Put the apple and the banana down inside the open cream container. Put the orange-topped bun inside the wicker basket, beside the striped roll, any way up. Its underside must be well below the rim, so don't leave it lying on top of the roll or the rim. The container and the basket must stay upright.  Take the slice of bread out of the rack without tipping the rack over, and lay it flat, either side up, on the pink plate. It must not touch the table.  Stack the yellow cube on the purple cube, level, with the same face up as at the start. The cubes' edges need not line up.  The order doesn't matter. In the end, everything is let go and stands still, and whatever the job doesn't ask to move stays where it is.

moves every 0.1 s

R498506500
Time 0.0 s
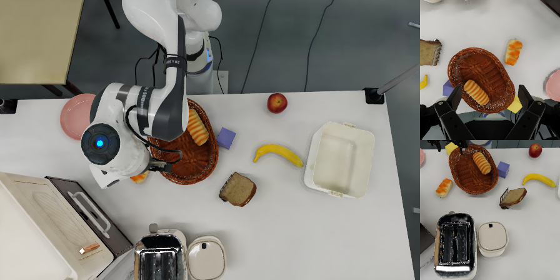C578 R451711283503600502402502520089e469655399

R496512501500501500500
R489530502500504500500
R483545503499506501500
R474565505499511501500
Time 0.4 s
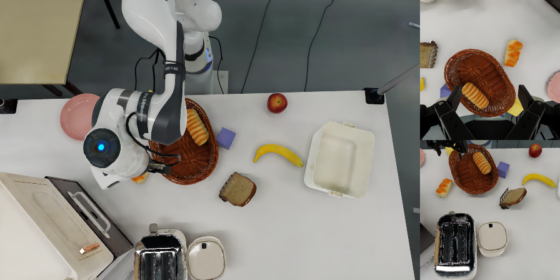C578 R449719282503600503403502523089e468655398

R470577508499514502500
R467585511499517502500
R466588512498518503500
R467586512498517503500
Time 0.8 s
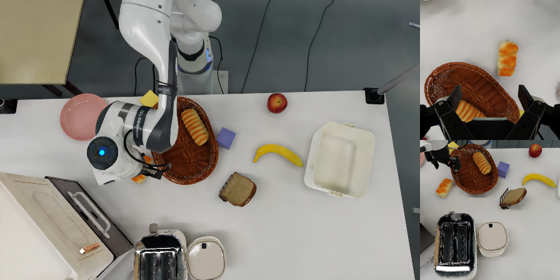C578 R440744284502600502407502538089e467655397

R469582512499516503500
R473569510499513503500
R476558508499511503500
R482540505499507502500
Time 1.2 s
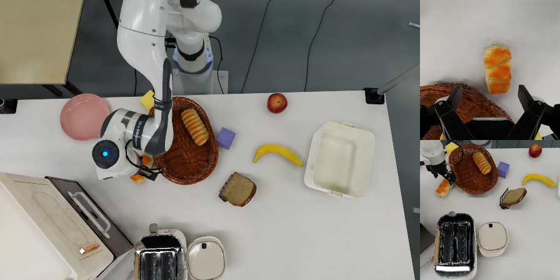C578 R432766286501600501413500549089e465657393

R486526504499505502500
R491512502499503502500
R494504501498502501500
R496500501
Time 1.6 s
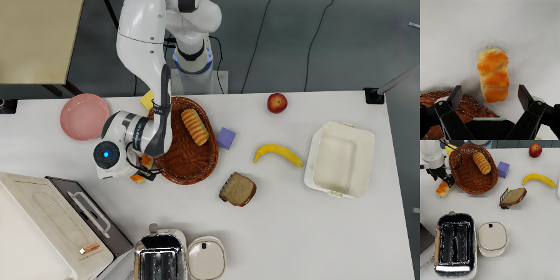C578 R431771287501600501414500551089e464658391

R496499501
R496499502
R497499502
R497499502
